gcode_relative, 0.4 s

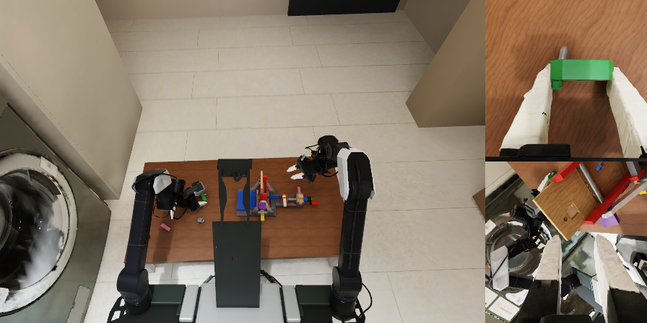R 401 -207 532, 13 72 -68, -58 -50 -64, 27. L 407 186 307, 41 -59 -70, -87 -49 -9, 47. Camera -175 -26 1455, 57 1 -82, 0 -100 -2

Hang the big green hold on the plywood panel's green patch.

T1 G91 G1 X0.0 Y0.0 Z0.0 A0.0 B0.0 C0.0 S26.8
T2 G91 G1 X-0.6 Y-0.1 Z14.5 A0.0 B0.0 C0.0 S1.3
